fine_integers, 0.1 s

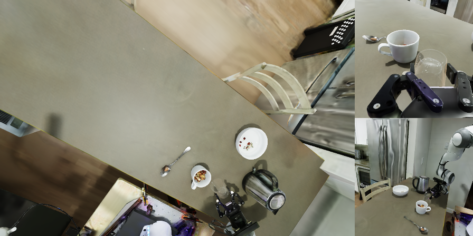R 390 -109 72, 45 81 -37, 88 -48 0, 61. Camera 576 465 771, -1 -24 -97, 57 -80 19
39042,-10934,7153,-19062,-11259,-12937,6139

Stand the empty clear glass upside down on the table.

39310,-11721,5910,-19100,-10979,-13141,2115
